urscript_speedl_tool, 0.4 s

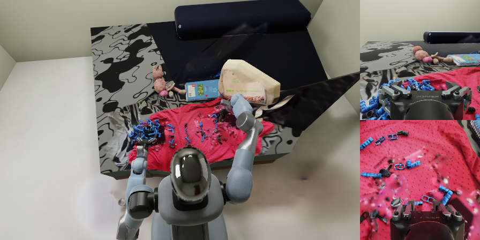R 277 1307 854, -34 94 8, 22 0 98, 43. L -262 1217 693, 6 26 96, 100 -1 -6, 103. Camera 1365, -2 84 55, 100 2 0

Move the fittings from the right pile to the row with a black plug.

speedl(in_tool([-0.013, -0.072, -0.001, 0.17, 0.00, -0.46]), a=5) # right
rq_move(148) # right
speedl(in_tool([0.000, 0.000, 0.000, 0.00, 0.00, 0.00]), a=5) # left
rq_move(0) # left
